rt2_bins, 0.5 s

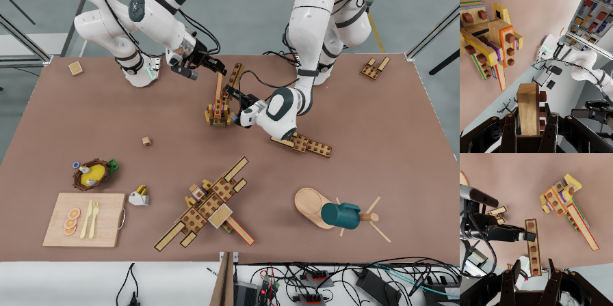R 249 -23 336, -17 56 -81, -62 -70 -35, 54. L 268 19 246, -76 -60 -24, 20 -57 80, 44. Camera 827 28 939, -34 -2 -94, 0 100 -2

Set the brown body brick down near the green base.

0 128 128 128 128 128 128 104 126 123 129 127 129 125 245
